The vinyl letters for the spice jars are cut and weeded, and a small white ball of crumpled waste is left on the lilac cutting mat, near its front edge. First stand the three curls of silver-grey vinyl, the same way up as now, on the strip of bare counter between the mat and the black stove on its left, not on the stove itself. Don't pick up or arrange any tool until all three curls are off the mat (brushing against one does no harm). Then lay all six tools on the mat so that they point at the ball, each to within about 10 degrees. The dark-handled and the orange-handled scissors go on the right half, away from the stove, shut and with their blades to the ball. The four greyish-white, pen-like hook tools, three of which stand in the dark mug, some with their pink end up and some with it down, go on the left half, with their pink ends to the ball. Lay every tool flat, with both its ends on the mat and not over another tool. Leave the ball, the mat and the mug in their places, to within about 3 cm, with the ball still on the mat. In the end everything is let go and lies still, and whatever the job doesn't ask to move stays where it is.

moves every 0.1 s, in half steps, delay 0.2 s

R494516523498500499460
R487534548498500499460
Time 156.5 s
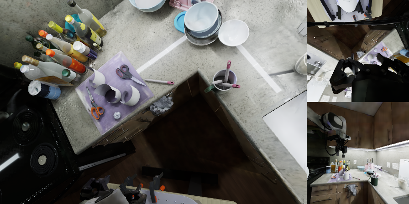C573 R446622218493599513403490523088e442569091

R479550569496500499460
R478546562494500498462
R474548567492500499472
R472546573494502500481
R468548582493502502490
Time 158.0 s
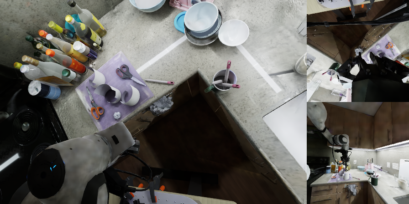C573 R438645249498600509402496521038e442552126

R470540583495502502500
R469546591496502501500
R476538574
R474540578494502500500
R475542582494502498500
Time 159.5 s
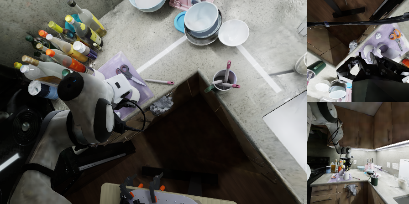C573 R427669282498600501402498521038e442554172

R488518547
R490514539
R492512533
R494510530
R494508530
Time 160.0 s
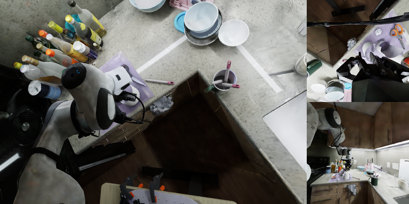C573 R425673288499600501402498521038e442557179

R494508530
R495506526
R497504520
R497500514
R498498512
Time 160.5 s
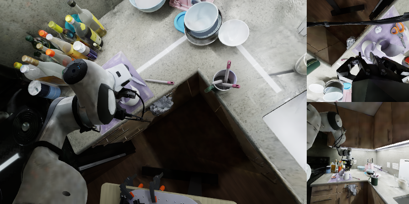C573 R424675291498600501402498521038e441559183

R499498510
R499498508
hold
hold
hold
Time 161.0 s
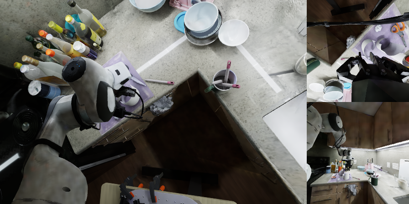C573 R424674293500600501402499522038e441560184

hold
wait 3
R499522497500502500500
R499544497500504500500
R499562497
R498568499500506500500
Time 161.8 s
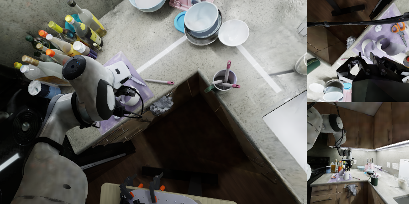C573 R424676293500600499403500523038e441561186

R499564502
R500544500
R499534502506504500500
R501526503506504500500
R502522501506502500500
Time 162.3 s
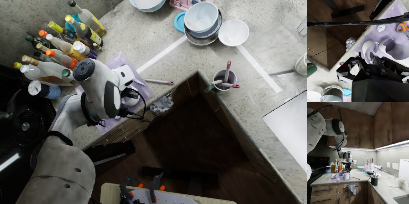C573 R424686293500600497403501526038e441564190

R503524499
R503524497504502499500
R503526497
R503526497504504499500
R503520497506502500500
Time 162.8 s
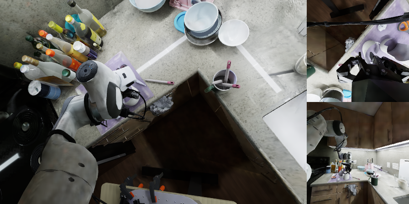C573 R423689293500600497404501527038e441565192

R505514498
R505508498
R505504498
R505502498
R506502496
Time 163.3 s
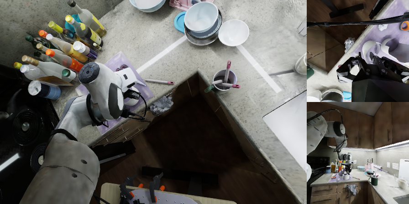C573 R423691293500600498404500527038e441565193

R504500495
R502496494
R502492494
R501492496
R501492496
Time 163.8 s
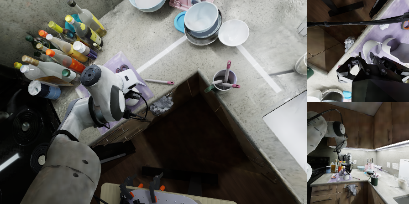C573 R424693293500600500404500528038e441565192

R501496498
hold
hold
hold
hold
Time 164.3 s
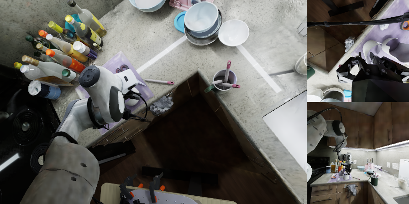C573 R424691292500600500404500528038e441564191

R499502502498500499462
R499502502498500499462
R499502502498500499465
R499502502498500499475
R499502502498500499484
R499502502498500499493
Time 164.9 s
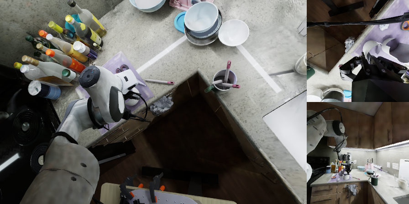C573 R424691292500600500404500528007e441564191

hold
hold
hold
hold
R501502504
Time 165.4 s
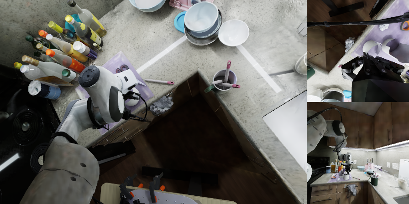C573 R424691292500600500404500527004e441564191

R501502504
R501502504
R495458496500498500497
R492414487500494500497
R476416460502482501497
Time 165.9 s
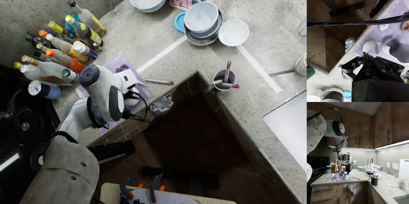C573 R424691292500600499404501528004e441564190

R462428433502472501497
R456454414501466503497
R447478400501466503497
R441488398501466503497
R435492402501466503497
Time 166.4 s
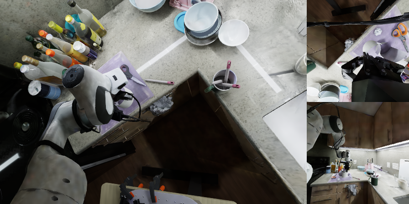C573 R417681286501600499401501516004e439560184

R452490427503474503497
R447490441505480504497
R439490451505484504497
R425492450505484504497
R438494459505488504497
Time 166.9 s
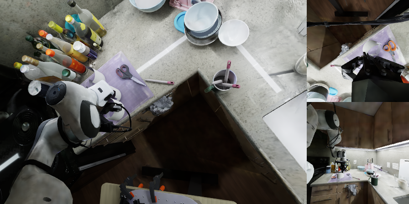C573 R406681275502600497400502502004e437557178

R433494457505490504497
R431494456507490505497
R421494455507490505497
R438494459505492504497
R436492458505492504497
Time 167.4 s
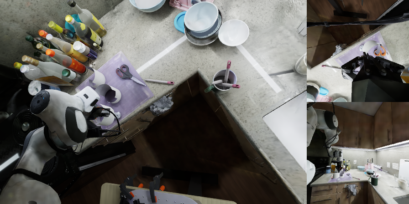C573 R392681270501600498400501494004e434557176

R436492460506492502497
R424494456506492502497
R441494464506492502497
R436494466506492502497
R432494469506492502497
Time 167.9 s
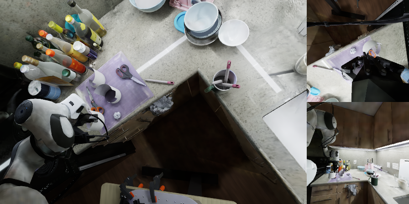C573 R378681263501600498401501489004e432557175

R420494467506490502497
R435496474503492503497
R428500474503492503497
R426504476501492503497
R420506474501490503497
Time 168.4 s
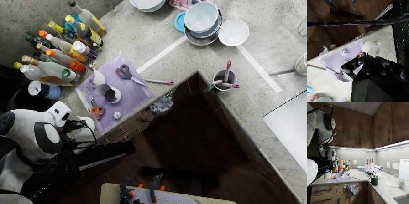C573 R366680257501600499401501483004e429557175

R432506478501492503497
R448522484501494503497
R467534490
R476542496
R479536499501498503497
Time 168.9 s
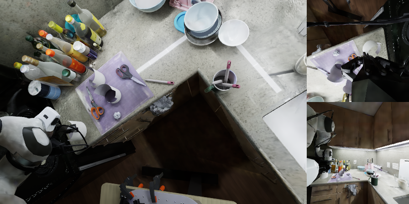C573 R355682253501600499402501479004e426559177

R483532500
R485526501
R487524502
R489522502
R490520503
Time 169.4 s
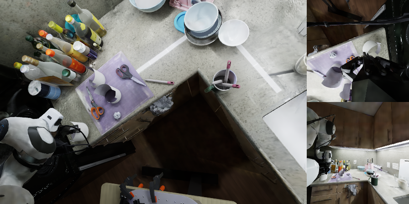C573 R354688252502600498402501479004e424561180

R491520501
R491518501
R493514502
R493508502
R493504502
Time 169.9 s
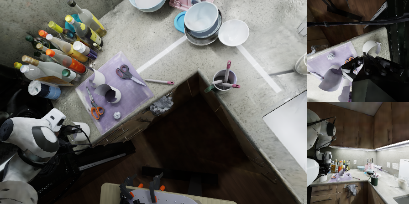C573 R353692252502600498402501479004e424562182

R493502502
R493502502
R496502501
hold
R503502497
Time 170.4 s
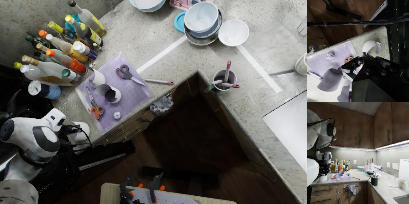C573 R352692253500600499402500478004e423562183

R504502495
R506502496
R506502496
R506502496
R506500496
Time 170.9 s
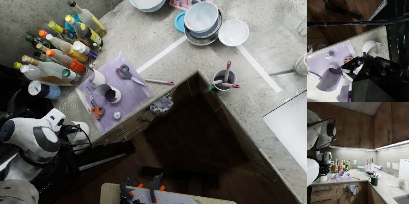C573 R352692253500600500402500478004e423562183

R508500496
R508500496
R506500496
R504500495
R503502497
R501500496
R501502496
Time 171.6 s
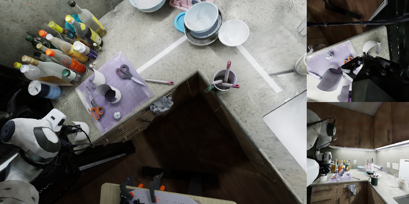C573 R352692253500600500402500478004e423562182

R501500496500498500535
R501500496500498500535
R501498498500500500532
R495490507502500501523
R494440517502498501515
R497392520502496501506
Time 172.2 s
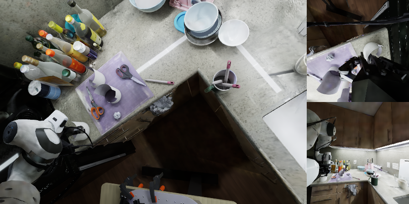C573 R354694251501600499402501478032e424561181

R515392541502484501500
R533410556499474502500
R547442566495468502500
R553474572492466504500
R551490578490464503500
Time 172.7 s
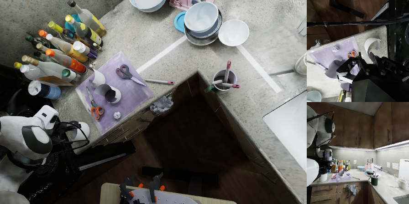C573 R358679259502600504405503469038e426559178

R546498578490462503500
R541502583490460503500
R538504584490460503500
R537506586492460504500
R540506589492460504500
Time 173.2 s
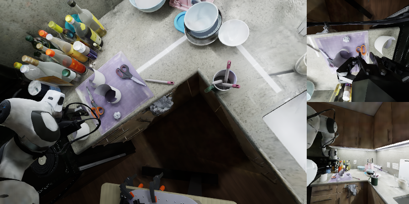C573 R370677272502600503414503449038e430560181

R542506591492460504500
R543504594493460502500
R544504597493460502500
R544504597495460502500
R542506591495462502500
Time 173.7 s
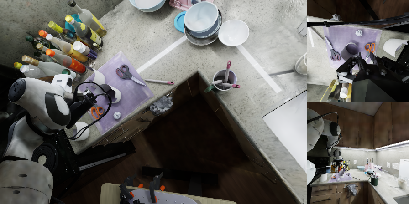C573 R380677286501600502428502431038e432564188

R527506571495470502500
R522506563495474502500
R516506557496476501500
R515504552496478501500
R514504550496480501500
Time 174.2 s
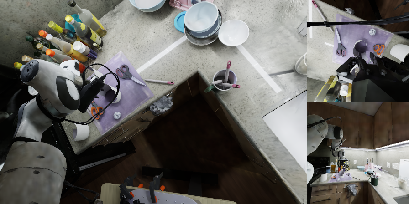C573 R387677297501600502441502419038e434568195

R514504545495482502500
R511504540497486503500
R511504536497488503500
R509504533497488503500
R507504532495488502500
